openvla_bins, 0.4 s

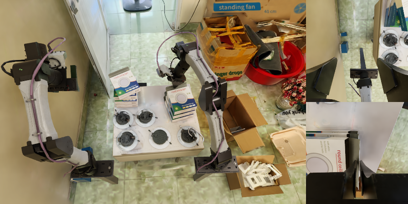R 116 -90 1016, -44 60 66, -28 -79 54, 6. L -368 -56 792, 0 0 100, 100 -4 0, 87. Camera 962, -2 -48 -87

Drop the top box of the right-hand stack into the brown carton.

129 123 110 144 121 132 6 128 128 128 128 128 128 255
